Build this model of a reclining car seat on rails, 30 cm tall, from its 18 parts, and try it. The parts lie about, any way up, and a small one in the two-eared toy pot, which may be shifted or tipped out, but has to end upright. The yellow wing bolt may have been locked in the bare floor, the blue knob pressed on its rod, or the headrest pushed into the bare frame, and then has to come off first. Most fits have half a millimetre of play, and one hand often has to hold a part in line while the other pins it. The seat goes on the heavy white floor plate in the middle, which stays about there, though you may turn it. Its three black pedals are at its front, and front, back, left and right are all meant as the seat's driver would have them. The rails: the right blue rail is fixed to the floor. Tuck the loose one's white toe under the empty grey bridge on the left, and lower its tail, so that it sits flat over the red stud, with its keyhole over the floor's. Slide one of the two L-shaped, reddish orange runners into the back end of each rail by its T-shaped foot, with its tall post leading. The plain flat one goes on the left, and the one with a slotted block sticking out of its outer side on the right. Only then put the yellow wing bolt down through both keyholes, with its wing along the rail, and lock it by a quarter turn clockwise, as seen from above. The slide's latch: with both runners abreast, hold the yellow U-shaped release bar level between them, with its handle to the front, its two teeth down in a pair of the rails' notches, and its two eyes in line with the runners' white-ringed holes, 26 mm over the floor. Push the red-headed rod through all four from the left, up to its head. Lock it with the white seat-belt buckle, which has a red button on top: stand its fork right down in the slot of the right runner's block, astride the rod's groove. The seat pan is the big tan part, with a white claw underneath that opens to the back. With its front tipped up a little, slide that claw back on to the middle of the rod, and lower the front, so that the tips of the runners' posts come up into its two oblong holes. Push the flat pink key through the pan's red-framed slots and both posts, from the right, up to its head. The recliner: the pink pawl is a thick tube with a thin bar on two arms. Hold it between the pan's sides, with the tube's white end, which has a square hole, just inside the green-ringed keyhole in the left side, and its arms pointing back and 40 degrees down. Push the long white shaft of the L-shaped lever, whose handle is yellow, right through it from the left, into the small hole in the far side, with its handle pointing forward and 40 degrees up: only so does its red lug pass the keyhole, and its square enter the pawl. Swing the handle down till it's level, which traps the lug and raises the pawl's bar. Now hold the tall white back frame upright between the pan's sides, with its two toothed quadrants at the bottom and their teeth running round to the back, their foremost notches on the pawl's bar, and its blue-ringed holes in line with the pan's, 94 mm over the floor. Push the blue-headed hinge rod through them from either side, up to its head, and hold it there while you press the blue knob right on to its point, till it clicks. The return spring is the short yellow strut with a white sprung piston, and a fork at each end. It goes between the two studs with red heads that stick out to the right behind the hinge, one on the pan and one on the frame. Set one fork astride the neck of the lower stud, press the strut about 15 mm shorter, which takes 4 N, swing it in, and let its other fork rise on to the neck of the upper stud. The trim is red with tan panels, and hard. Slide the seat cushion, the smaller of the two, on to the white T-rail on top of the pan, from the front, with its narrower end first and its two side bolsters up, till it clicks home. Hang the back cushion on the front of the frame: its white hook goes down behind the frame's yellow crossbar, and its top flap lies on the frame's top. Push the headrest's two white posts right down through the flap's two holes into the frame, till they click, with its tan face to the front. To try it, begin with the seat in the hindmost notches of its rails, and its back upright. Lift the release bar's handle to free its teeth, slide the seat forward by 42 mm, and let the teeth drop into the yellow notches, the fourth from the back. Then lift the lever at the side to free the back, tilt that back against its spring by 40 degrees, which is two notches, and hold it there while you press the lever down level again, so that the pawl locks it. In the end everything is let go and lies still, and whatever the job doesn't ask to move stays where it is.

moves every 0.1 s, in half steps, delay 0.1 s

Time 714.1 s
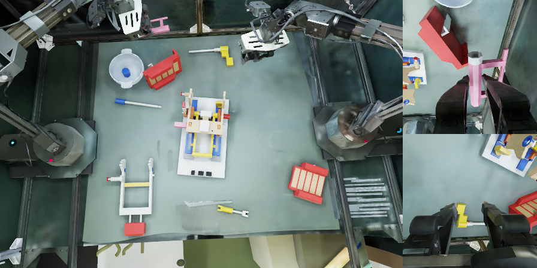C575 R532684360466594499409467474033 L458664377522597509484495599017

R501512490482522503500 L497404478513502489490
R501514488480522503500 L496408474513502491490
R501510488480522503500 L492408469513502491490
R501510488480522503500 L490410471513502489490
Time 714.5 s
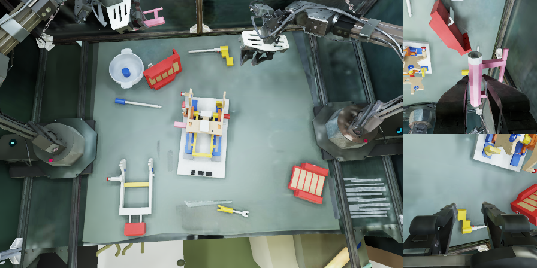C575 R531684358463593493408462491033 L457650371526595514485490598017

R501510488480522501500 L486412469513502489490
R501510488480522501500 L484412469513502489490
R501510486480522501500 L484416467511502491490
R501508488480522501500 L480418465511502491490
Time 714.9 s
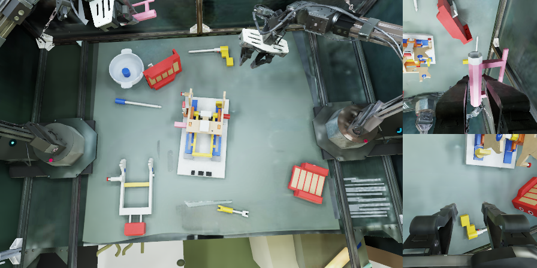C575 R530685357460591489409460508033 L454636365532593519486485598017

R501508490478522501500 L478420463511502491490
R501508490478522501500 L476422462513502491490
R499508490478522501500 L474426462513502491490
R499508490480522501500 L472428460511502491490
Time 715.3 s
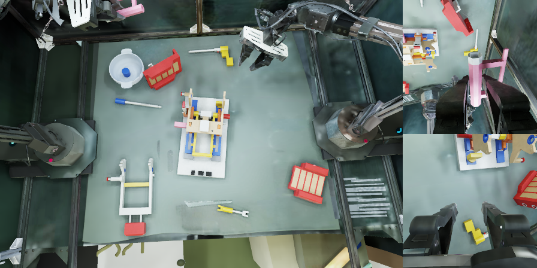C575 R529684356456588484412461525033 L449624358536590523488480597017

R499508490480520501500 L472432460511502491490
R501506490478520501500 L470434460511500491490
R499506492478522501500 L469436458511500491490
R499504492478522501500 L467438456509502491490
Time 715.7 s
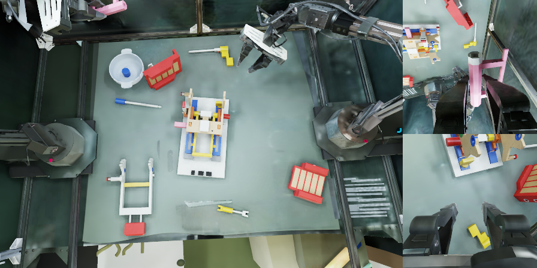C575 R528684355452586480417463541033 L443613349541587528487475596017

R499504492478522501500 L467442456509502491490
R499506492478520501500 L465446456509502491490
R500504492478520501500 L465448456508502493490
R499504492476522500500 L461450455508502493490
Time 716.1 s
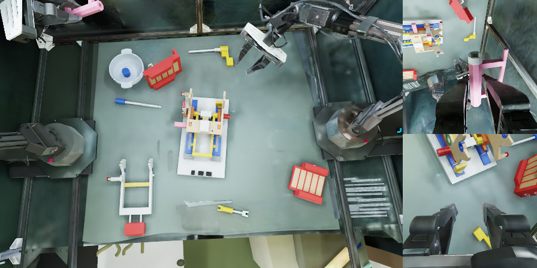C575 R527684355448582477424468556033 L435603340546583532488471595017

R499504492474524500500 L461454455508502493490
R499504492478520501500 L468464464508502495490
R496502494476522500500 L489478483508510500490
R494502494472526500500 L508492500510518507490
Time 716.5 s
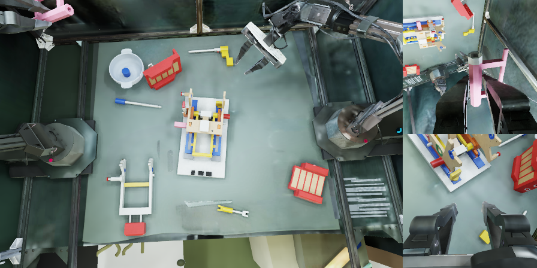C575 R525683354443578474433475570033 L428596332550579535489466593017

R494500496468530500500 L532512526511526515490
R494500498466530502500 L555528546511530521490
R494498500466530502500 L567540556508532525490
R494498500466530502500 L566544560508534525490
